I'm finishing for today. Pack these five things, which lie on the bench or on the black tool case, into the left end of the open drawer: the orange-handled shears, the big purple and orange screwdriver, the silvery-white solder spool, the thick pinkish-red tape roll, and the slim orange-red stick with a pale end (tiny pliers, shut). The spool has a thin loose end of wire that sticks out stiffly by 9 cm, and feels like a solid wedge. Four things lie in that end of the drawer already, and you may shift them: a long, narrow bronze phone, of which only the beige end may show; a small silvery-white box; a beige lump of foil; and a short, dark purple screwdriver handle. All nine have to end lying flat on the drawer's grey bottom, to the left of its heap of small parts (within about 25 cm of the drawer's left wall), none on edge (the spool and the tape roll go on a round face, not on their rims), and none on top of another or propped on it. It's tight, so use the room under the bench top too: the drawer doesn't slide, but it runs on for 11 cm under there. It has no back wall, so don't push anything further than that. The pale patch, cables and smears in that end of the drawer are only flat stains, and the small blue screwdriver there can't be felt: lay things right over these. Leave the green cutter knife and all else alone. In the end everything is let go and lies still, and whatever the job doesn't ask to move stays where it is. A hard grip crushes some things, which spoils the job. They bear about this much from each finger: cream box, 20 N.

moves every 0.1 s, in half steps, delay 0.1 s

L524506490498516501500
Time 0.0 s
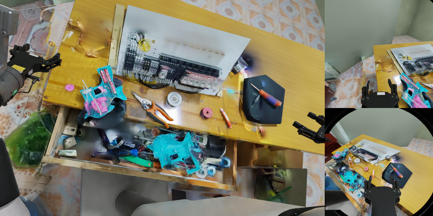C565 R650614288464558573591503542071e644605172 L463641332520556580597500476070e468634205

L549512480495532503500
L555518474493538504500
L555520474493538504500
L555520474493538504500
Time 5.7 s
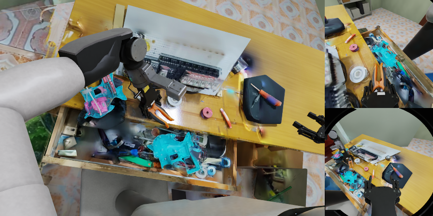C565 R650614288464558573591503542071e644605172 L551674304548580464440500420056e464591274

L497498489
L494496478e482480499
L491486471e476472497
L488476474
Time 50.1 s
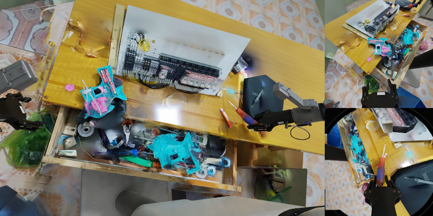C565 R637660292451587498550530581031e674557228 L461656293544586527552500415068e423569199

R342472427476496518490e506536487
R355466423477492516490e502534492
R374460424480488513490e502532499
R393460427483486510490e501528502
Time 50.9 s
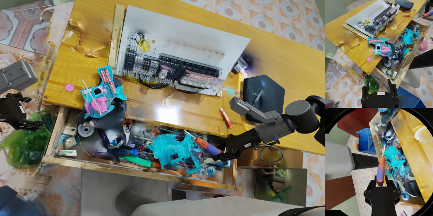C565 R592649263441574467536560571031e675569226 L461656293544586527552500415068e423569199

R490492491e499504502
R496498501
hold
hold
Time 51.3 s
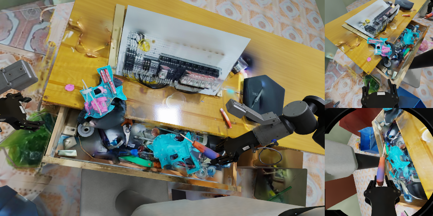C565 R589648261442574465534561571031e675570226 L461656293544586527552500415068e423569199

hold
R496500501501500502490e500500500
R488506507503502503490e499510504
R476514512503504503490e497522510
R460522518505504505490e495538517
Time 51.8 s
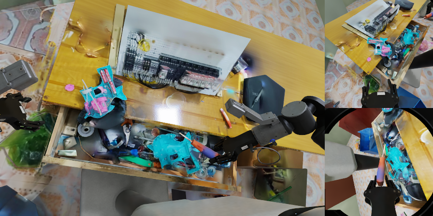C565 R588649262441574467535560572031e675571227 L461656293544586527552500415068e423569199

R446526523506506508490e491546525
R434528528508506508490e487552532
R424532529509504507490e481560538
R413532528509504507490e475564547
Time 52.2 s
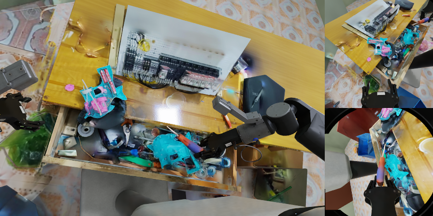C565 R577655267437573473536558573031e672581232 L461656293544586527552500415068e423569199

R405532522509502505490e469564554
R400532518510500503490e461562560
R395530511510498501490e453558566
R397530505511494497490e445552572
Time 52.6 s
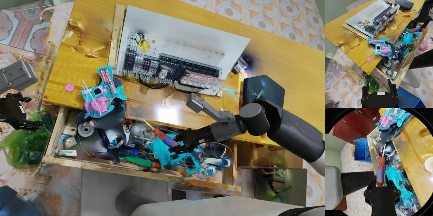C565 R558663272436574480537553576031e666593243 L461656293544586527552500415068e423569199

R397530499514492495490e438544576
R403528492515490492490e431536577
R412528486518488488490e425528575
R423526485520484487490e424518572
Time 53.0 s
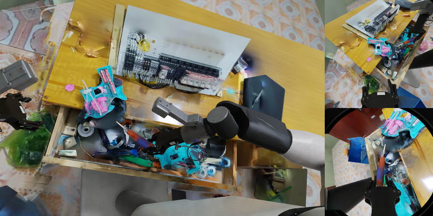C565 R539670272441580485536542583031e653602257 L461656293544586527552500415068e423569199

R433524486521484485490e421508569
R445522489523484484490e422500564
R457522490525484484490e424494556
R467520493525484484490e430490549
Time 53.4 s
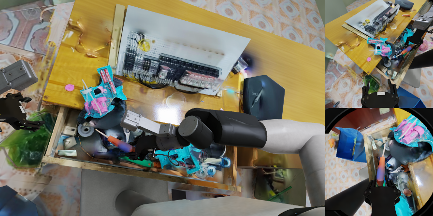C565 R527676269453588493531524592031e638603270 L461656293544586527552500415068e423569199

R476516497523486484490e434488542
R481510501522488487490e443486534
R487508503519490491490e456486525
R493506504513492491490e466490518
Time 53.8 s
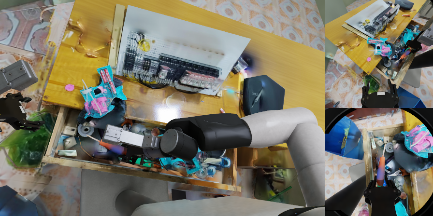C565 R523679269462593504525505597031e626601278 L461656293544586527552500415068e423569199

R495502503508496494490e478494511
Re493496504
hold
hold
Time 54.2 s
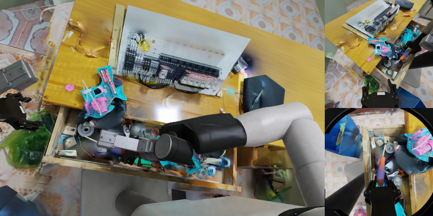C565 R523680270466594508522500598031e622600280 L461656293544586527552500415068e423569199

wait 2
R498510506500508500490
R497522512500516500490
R497528510499520498490
R498526508497518497490
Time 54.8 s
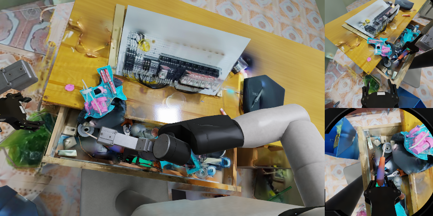C565 R522682272467594511529499596031e621602279 L461656293544586527552500415068e423569199

R495524511498518499490
R496524515498522499490
R494526513499522498490
R495518509499516498490
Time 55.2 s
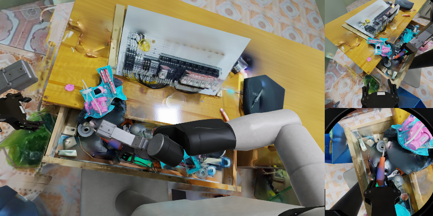C565 R522688275470594516545499589031e619607277 L461656293544586527552500415068e423569199

R495514511498516499490
R494516521500522500490
R494518521498526499490
R492516521498524499490
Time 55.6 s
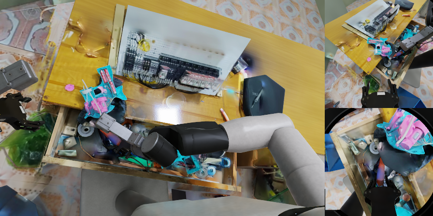C565 R521690279473594519556499583031e617610275 L461656293544586527552500415068e423569199

R491512525500524500490
R491510525500524500490
R495506511498514501490e489500503
R495508511498514501490e489498503
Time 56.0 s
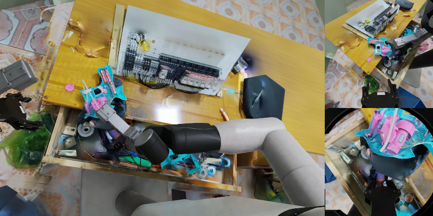C565 R520692283476595522568500573031e613613274 L461656293544586527552500415068e423569199

R497510520501518498490
R495512519501518498490
R494510513500516500490
R498506508500510500490
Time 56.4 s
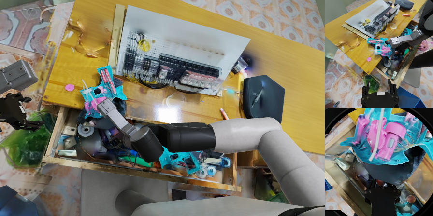C565 R519694287480595525577499564031e611614274 L461656293544586527552500415068e423569199

R496508505498508501490
R496512507498510499490e488496505
R498514508498512499490e486496506
R497510510500510500490
